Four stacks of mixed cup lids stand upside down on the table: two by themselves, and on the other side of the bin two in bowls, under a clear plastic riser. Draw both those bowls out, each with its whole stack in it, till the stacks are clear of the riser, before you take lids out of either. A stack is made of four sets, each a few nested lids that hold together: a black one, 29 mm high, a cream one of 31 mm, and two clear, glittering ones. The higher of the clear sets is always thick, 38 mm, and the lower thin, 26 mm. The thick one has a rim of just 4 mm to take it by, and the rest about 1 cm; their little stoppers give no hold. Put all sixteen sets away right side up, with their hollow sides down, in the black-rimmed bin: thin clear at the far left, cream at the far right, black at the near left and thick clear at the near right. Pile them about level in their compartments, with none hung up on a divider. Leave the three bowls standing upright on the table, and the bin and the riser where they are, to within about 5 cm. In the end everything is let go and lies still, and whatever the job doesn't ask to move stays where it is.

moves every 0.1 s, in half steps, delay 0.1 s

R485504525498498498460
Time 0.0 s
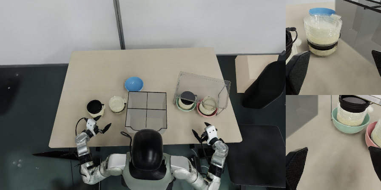C559 R581739338456536582588498548082e577728259 L445741348560517579580491441082e436735272

R471510552496494494460
R465514556494494494460
R463520556492494492462
R461522558492494492474
R465518556494492492489
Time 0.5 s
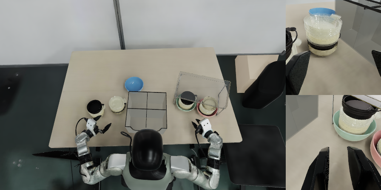C559 R575740349454539580586496551019e579729267 L445741348560517579580491441082e436735272

R467524556492494494500
R465526560492494492500
R467522554494494492500
R467526554491494490500
R469526554493494490500
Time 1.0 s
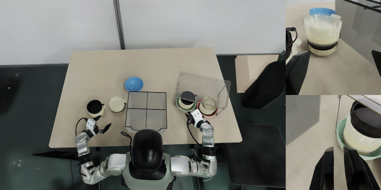C559 R567744362452544576582493556013e580729280 L445741348560517579580491441082e436735272

R469524554494494492500
R480520533496496494500
R483516527496494494500
R483510527498494494500
R481506529500494494500
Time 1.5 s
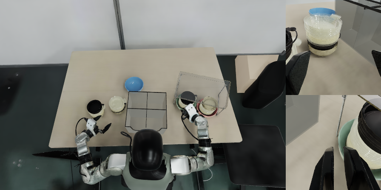C559 R562748371451549572580492560013e579729290 L445741348560517579580491441082e436735272

R483508523500494496500
R487504521500496496500
R487500519502496496500
R487498519502496496500
R487498519502496496500
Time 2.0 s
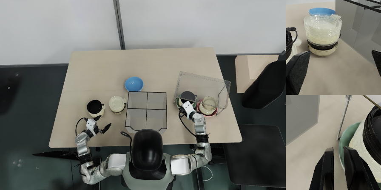C559 R560750375451552570578491562013e577729295 L445741348560517579580491441082e436735272

R487496521502496496500
R491496515
R492494508
R494490506
R494488506
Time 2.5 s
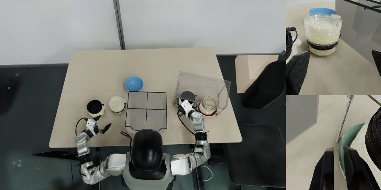C559 R559752377451553569577490563013e576729297 L445741348560517579580491441082e436735272

R494488506
R494488506
R494490504
R496494504
R496496502
hold
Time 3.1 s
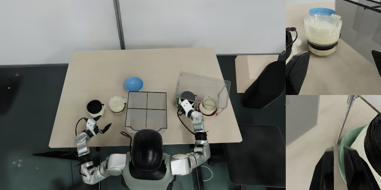C559 R558750377450553569577489563013e576729298 L445741348560517579580491441082e436735272

hold
hold
R502512504
R504524508
R506530508
R508528506
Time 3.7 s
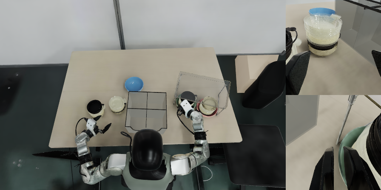C559 R558753378450552569576489564013e575729298 L445741348560517579580491441082e436735272

R504518504
R502510502
R502504500500500500494
R502502500500500500494
R502502500500500502491
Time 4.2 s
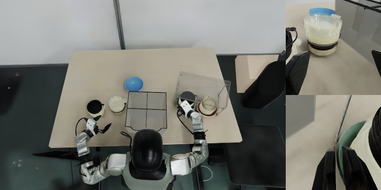C559 R559755379450552569576489564008e575730299 L445741348560517579580491441082e436735272

R500502500500500502494
R497504490498500500495
R497504480498500500495
R489504452
R484502433
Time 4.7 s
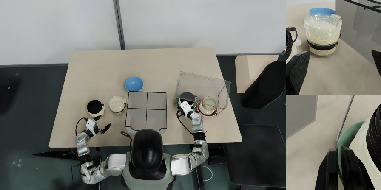C559 R558755377451552570576487563006e575731296 L445741348560517579580491441082e436735272

R478500419
R474500417
R478500431
R478500431
R478500427
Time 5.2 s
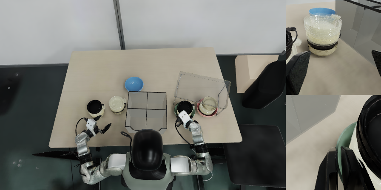C559 R554756362451552570576487563007e578733282 L445741348560517579580491441082e436735272

R483500441
R485498453
R486500457
R488500463
R491500472
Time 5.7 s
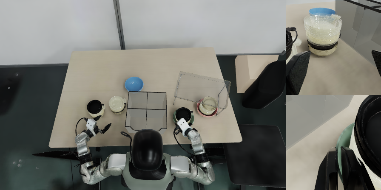C559 R551756350450552569576488564007e578733272 L445741348560517579580491441082e436735272

R495500486498500502514
R500500492
R500502494498500502505
R500504494
R495482490
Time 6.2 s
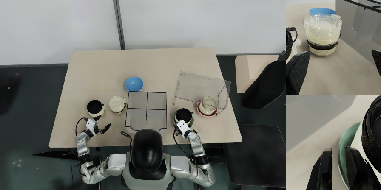C559 R551755348450552569576488564016e578732269 L445741348560517579580491441082e436735272

R491460488
R491428476493496510500
R494408466487490519500
R526406467485490521500
R557414475485492521500
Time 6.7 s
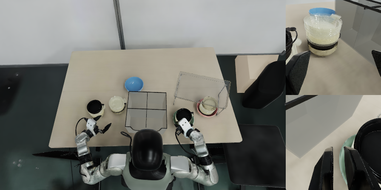C559 R550743345445551566574495567015e580728270 L445741348560517579580491441082e436735272

R580440494489500515500
R586462505493506512500
R579478510496506508500
R581494522498510500500
R584506532500514496500
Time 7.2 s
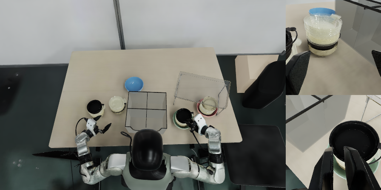C559 R564732344439550562574506567015e584721272 L445741348560517579580491441082e436735272

R578512536502514494500
R572524540502514492500
R567532547501516490500
R562536545501516490500
R555544547501518488500
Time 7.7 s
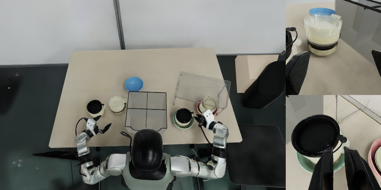C559 R579735353447550569580502560015e585720278 L445741348560517579580491441082e436735272

R549548550501518488500
R541550548501516488500
R532538530499512490500
R521534523500510492500
R515528523502508494500
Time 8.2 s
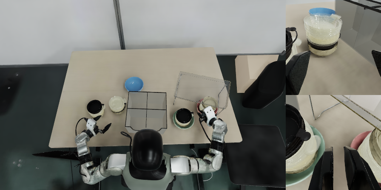C559 R586743363457552574585495552015e584722285 L445741348560517579580491441082e436735272

R513526525502508494500
R513522521502506494500
R511518515500506494500
R509516514500504494500
R509514512500504496500
